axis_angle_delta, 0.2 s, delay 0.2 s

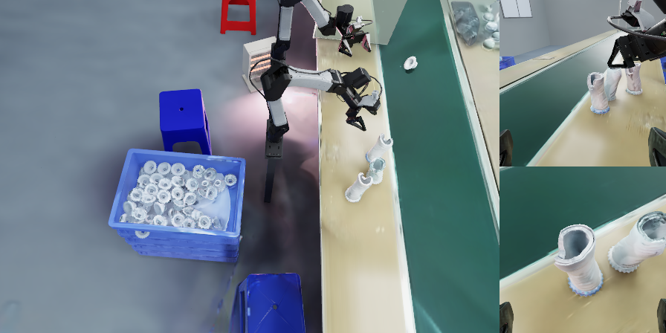R 373 -257 207, 69 -42 -59, -51 -86 1, 95. L 353 89 240, 39 -92 2, -92 -39 1, 90. Camera -53 -1111 1389, -3 46 -89, 100 7 0

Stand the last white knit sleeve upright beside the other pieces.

right position: 0.4 0.0 0.8; rotation: -0.08 -0.99 -0.10 0.9; gripper: 9.5
left position: 0.0 0.0 0.0; rotation: 0.57 0.10 0.82 0.1; gripper: 9.0
